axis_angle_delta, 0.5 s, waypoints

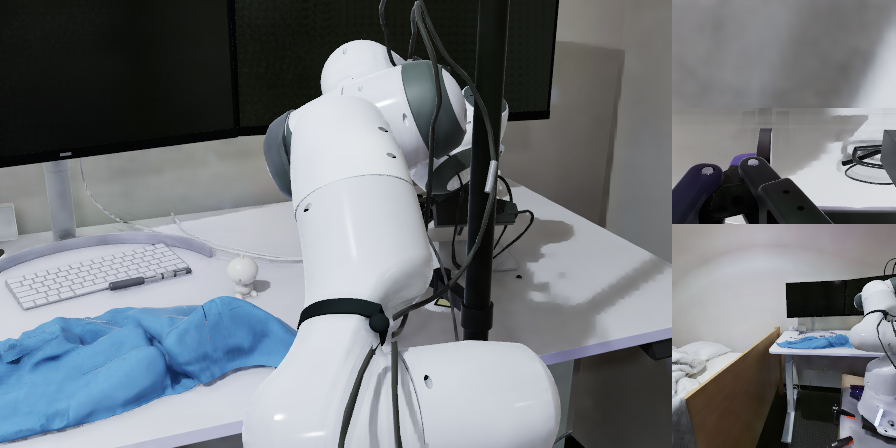R 822 -180 27, 55 7 -83, -10 99 2, 66. Camera -534 81 567, 93 -5 -36, -5 -100 0

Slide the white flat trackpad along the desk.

position: -0.3 -0.2 -1.4; rotation: -0.64 -0.66 0.40 1.6; gripper: 6.6
